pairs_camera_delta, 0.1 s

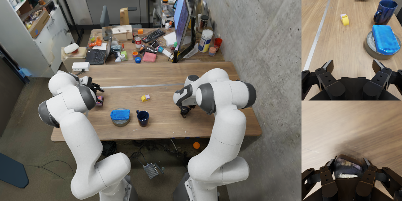R 258 53 1328, 0 58 82, 96 23 -17, 60. L -350 -31 1282, 72 38 59, 4 82 -58, 85. Camera 1152, -1 -57 -82

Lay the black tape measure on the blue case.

R: position x=-9 y=-16 z=-27 rotation rx=+0.0 ry=+2.6 rz=+3.7 grip=-40 | L: position x=+30 y=+1 z=-17 rotation rx=+0.2 ry=-0.1 rz=-0.3 grip=+1
